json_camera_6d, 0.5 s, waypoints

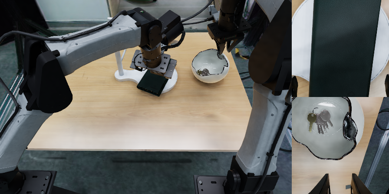R 256 -157 571, 22 55 81, 97 -24 -9, 26. L 31 -94 639, 11 27 96, 94 28 -19, 98. Camera 556, -2 -56 -83
{"right": {"position": [0.256, -0.157, 0.571], "rotation": [-0.147, -0.799, 0.583, 0.965, -0.244, -0.091], "gripper": 0.026}, "left": {"position": [0.031, -0.094, 0.639], "rotation": [0.322, -0.920, 0.226, 0.941, 0.283, -0.188], "gripper": 0.098}}

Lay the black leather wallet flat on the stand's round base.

{"right": {"position": [0.256, -0.157, 0.571], "rotation": [-0.149, -0.795, 0.588, 0.964, -0.249, -0.092], "gripper": 0.026}, "left": {"position": [0.035, -0.106, 0.617], "rotation": [0.320, -0.930, 0.180, 0.936, 0.281, -0.213], "gripper": 0.098}}
